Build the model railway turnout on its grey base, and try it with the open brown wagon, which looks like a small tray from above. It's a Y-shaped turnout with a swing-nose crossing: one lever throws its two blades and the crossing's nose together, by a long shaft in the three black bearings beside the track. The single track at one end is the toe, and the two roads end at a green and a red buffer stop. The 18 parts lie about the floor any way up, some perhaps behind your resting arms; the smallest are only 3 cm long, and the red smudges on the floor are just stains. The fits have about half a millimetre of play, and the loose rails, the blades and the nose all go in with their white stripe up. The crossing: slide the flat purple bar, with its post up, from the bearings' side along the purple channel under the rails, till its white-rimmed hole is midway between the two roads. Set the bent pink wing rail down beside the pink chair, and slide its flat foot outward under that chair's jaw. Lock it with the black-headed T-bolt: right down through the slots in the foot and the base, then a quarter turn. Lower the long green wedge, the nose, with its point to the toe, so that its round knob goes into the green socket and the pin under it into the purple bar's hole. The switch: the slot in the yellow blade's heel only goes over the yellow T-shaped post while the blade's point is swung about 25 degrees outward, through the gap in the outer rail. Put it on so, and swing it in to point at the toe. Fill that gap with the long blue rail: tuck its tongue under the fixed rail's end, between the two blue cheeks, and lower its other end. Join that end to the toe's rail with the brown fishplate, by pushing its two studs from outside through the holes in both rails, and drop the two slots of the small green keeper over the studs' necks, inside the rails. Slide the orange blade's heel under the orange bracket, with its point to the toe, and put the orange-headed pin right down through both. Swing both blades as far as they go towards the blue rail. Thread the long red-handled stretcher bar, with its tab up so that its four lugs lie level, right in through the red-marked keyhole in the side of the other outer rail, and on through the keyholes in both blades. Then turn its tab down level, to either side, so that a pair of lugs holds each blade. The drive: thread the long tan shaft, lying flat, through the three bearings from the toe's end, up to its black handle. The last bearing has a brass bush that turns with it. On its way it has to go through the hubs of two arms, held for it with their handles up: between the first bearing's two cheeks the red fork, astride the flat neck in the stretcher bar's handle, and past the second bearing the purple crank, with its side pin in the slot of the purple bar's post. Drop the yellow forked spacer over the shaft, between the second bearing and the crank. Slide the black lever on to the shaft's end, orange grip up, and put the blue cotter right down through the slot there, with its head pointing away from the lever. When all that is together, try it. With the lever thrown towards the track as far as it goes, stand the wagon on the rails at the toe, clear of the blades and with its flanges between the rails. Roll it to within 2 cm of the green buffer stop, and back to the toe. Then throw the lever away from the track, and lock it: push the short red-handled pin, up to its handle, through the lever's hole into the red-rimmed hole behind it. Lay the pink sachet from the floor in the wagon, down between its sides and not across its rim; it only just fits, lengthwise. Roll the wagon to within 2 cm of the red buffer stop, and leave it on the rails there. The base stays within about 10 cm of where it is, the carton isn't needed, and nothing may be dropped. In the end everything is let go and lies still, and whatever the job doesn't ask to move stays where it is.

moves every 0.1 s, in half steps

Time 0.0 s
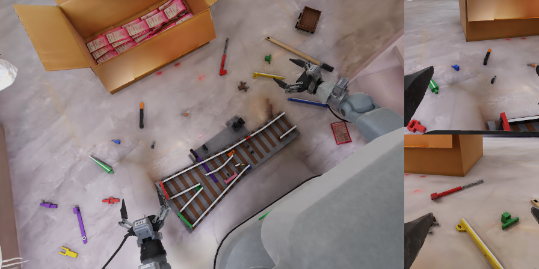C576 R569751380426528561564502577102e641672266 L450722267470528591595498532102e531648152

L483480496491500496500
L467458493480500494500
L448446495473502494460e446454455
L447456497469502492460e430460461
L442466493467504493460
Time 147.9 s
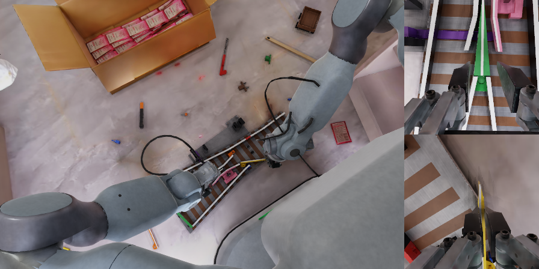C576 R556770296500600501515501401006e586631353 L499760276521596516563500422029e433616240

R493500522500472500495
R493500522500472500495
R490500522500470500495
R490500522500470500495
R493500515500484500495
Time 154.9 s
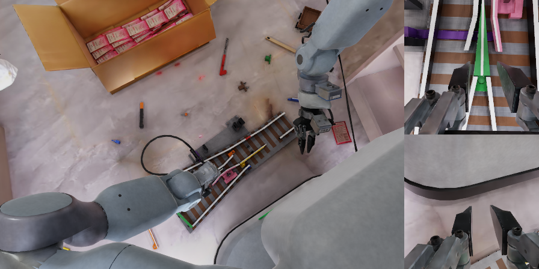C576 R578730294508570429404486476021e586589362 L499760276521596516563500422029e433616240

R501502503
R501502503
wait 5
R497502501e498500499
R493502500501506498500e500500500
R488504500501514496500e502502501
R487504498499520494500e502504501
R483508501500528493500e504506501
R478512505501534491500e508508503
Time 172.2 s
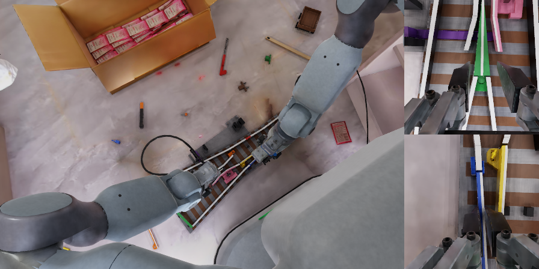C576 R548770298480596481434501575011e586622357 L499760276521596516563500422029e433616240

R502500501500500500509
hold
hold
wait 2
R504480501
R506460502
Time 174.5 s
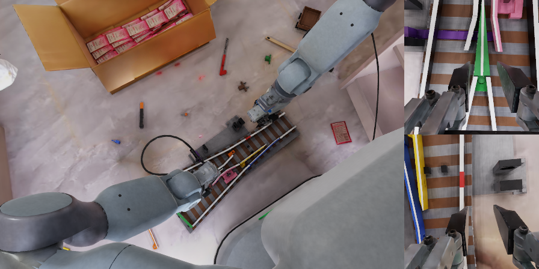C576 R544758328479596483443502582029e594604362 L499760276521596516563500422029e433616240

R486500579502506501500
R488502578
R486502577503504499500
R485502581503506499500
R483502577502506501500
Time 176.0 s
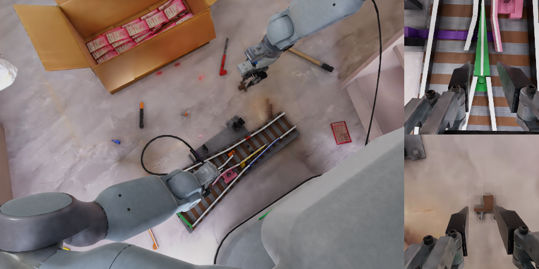C576 R539761367478597487454501589029e592606362 L499760276521596516563500422029e433616240

R492504516
R491504513500504500500
R491504513
R492502512
R496502507
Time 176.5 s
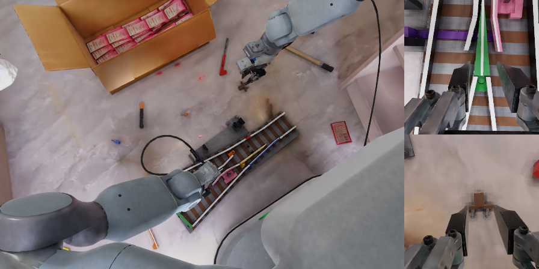C576 R538762371478597488456501590029e591607361 L499760276521596516563500422029e433616240

R494500501
R494500498
R495500497
R495500497
R494500498
R494500498
R494500498
R494500498
R494500498
R497498498
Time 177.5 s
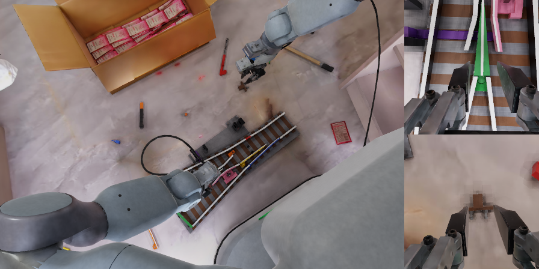C576 R538762371478597488456501590029e591608361 L499760276521596516563500422029e433616240

hold
hold
R498516499
R498532496
R498526496
R499522497499500502500
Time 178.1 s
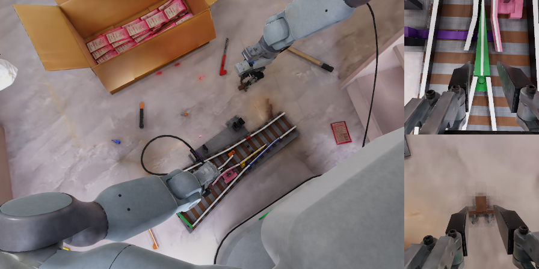C576 R537766370478597487455501589029e590612360 L499760276521596516563500422029e433616240

R497522501
R501526498
R498516499
R497512501
R497514501
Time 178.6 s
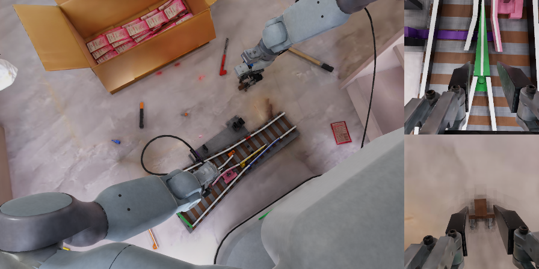C576 R537770370477597487455501589029e589616359 L499760276521596516563500422029e433616240

R498514499
R498512499
R497512501
R497512501
R498508499
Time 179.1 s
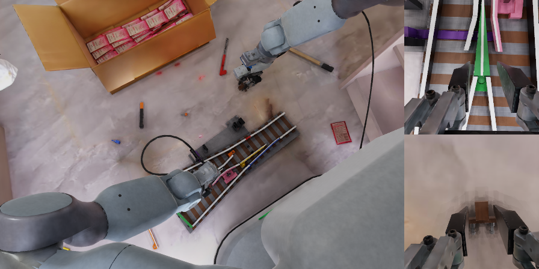C576 R537773369477597487455501589029e588619358 L499760276521596516563500422029e433616240

hold
hold
hold
R499500502502500501471
R499500502502500501471
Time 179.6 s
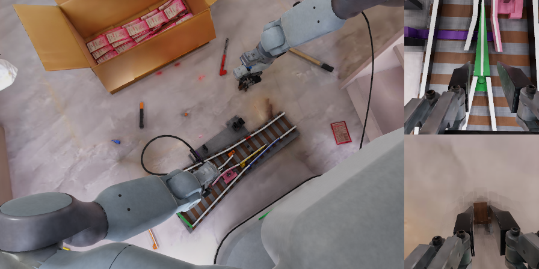C576 R536774370477597488455501590016e588619358 L499760276521596516563500422029e433616240

R501500498500498500481
R501500498500498500487
R503500499500500500487
R503500499500500500487
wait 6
R508454491498494499490
R512410482499488497490
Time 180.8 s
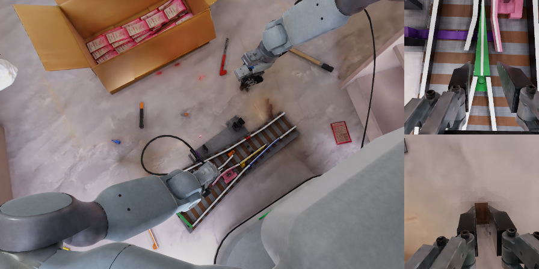C576 R538768368478597487452501588014e589614359 L499760276521596516563500422029e433616240

R517394463501478496490
R525402440497470493490
R535422427495466492490
R539434432497464493490
R541448434497464493490
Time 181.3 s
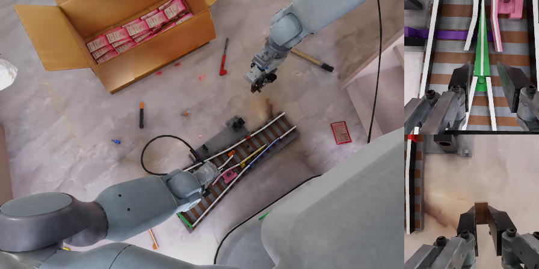C576 R545748355488597481430505571014e590592362 L499760276521596516563500422029e433616240

R537456436495464492490e474444493
R524474456496476495490e476464494
R526478460498474496490
R536476452498466496490
R535472442498462496490
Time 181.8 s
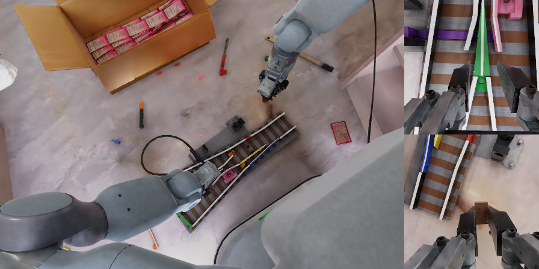C576 R553741343497597477413509549014e586582361 L499760276521596516563500422029e433616240

R538476446498462496490
R538482446497462498490
R537486447497462498490
R537490450497462498490
R534494451496462499490e492496497
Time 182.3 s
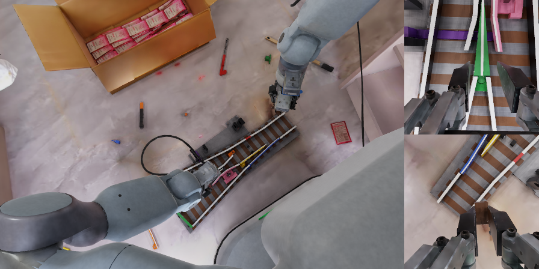C576 R562737330507597476402511516014e580577359 L499760276521596516563500422029e433616240

R535498454497462501490e497504501
R531502453497464501490
R528508454496462502490
R528514456496462502490e492522502
R530522457496462502490e499534504
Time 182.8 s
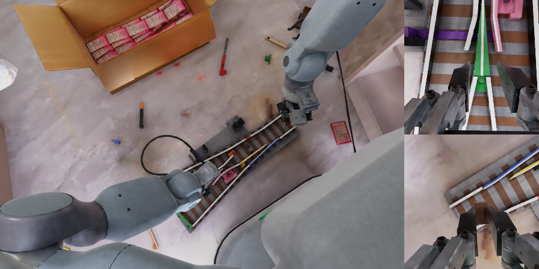C576 R570739321514597478402509481014e577580358 L499760276521596516563500422029e433616240

R524526456496464502490
R521536456495464504490
R520544458495462504490e492556502
R520558465497468505490e504572505
R507566471498474506490
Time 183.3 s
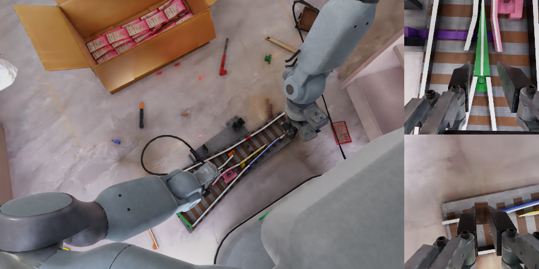C576 R575750311516596479413504451014e575592359 L499760276521596516563500422029e433616240

R507558478498478503490
R504550486498486503490e513558502
R502544497499494502490e532552506
R501538496500498500490
R495532497
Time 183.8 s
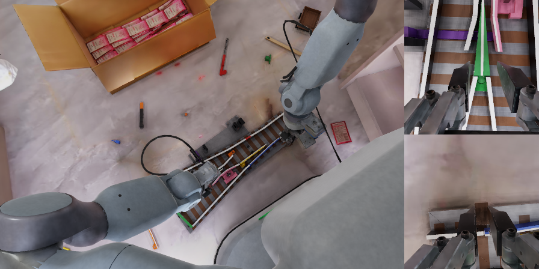C576 R576761308517596479418502443014e577605358 L499760276521596516563500422029e433616240

R498526499502496501490e521530501
R494520501e528526504
R497516498
R496516499
R498518499499498502490
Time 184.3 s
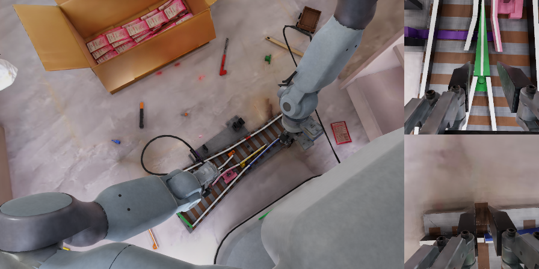C576 R576765308516597480419502441014e580610358 L499760276521596516563500422029e433616240

R497518498e517520499
R497512501e522516503
R497504501
R496502502
hold
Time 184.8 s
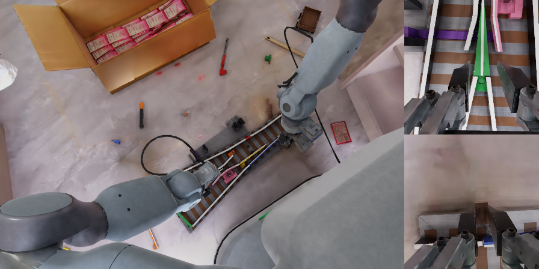C576 R576767307516597480420501440014e582613358 L499760276521596516563500422029e433616240

hold
R498508503
R495514504
R495516504
R494516501
R494510501e512512500
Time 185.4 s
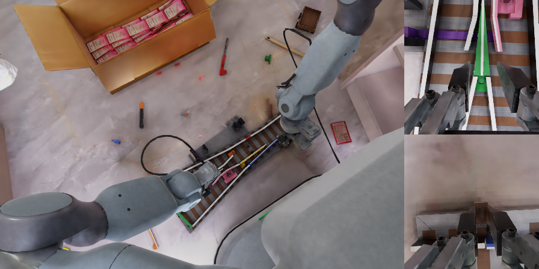C576 R576770308516597480420501440014e582615358 L499760276521596516563500422029e433616240

R496504499e512508500
R496502499
R496502499
R493502503
R492502505
R492502505
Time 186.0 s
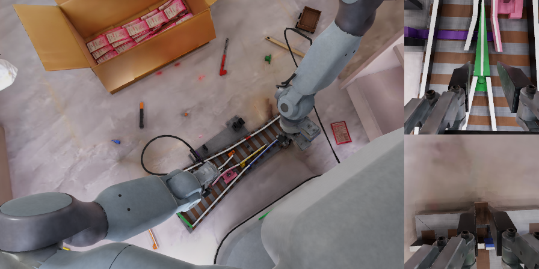C576 R576770308517596480420501440014e584615358 L499760276521596516563500422029e433616240

R492502505
R492502505
R491502503
R492502505e513504502
R493500507e515504503
R496500507
R497502508
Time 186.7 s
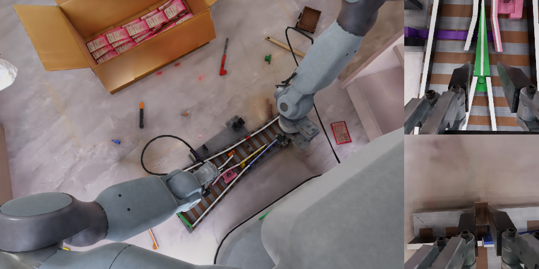C576 R575770308516597479420501440014e585616358 L499760276521596516563500422029e433616240

R500502507
R497504508
R496504507
R494504506
R496502507
R495502508e512504500
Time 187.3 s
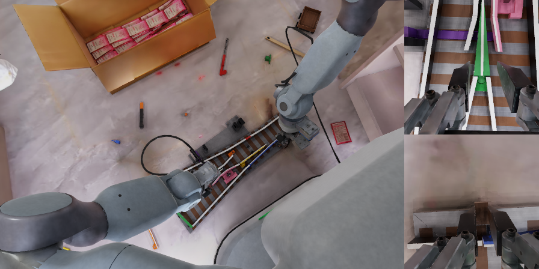C576 R575770308516596479420501440014e586616358 L499760276521596516563500422029e433616240

R493502510e512504500
R493502510
R493502510
R494504513
R495504511
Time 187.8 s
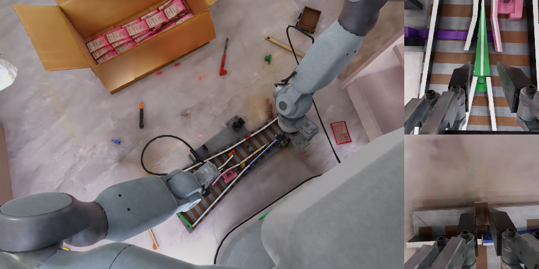C576 R575770309517596479420501440014e587617359 L499760276521596516563500422029e433616240

R495502511
R495502511
R495504511
R495504511
R495502511
R495502511
R495504511
R495504511
R495502511
R495502511
R495504511
R495504511
R497502508
R499502504
R499502504
R499502504
R498502506
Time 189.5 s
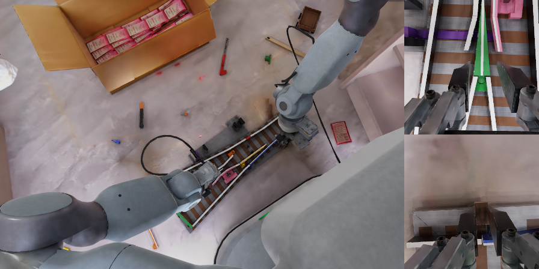C576 R575770309516596479420501440014e587617359 L499760276521596516563500422029e433616240

R498502506
R497502505
R495502504
R497502505
R497500508
R497502508
R499502509
R498502511
R496504509
R496504509
R495504508
R493502510
R495502511
R495502511
R494502513
R494502513
R495502511
R493502510
R493502510
R495502511
R495502511
R493502510
R493502510
R495502511
R495502511
R493502510
R493502510
R495502511
R497502505
R499504502
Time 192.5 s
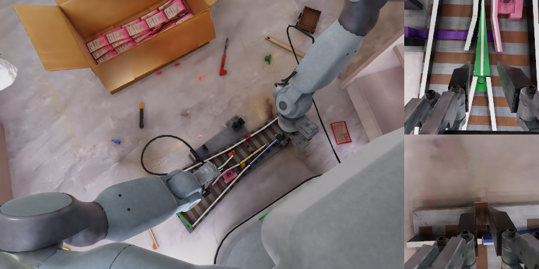C576 R575770309516596479420501440014e587617359 L499760276521596516563500422029e433616240

R500504500
R503504499
R504504498
R505504496
R505504496
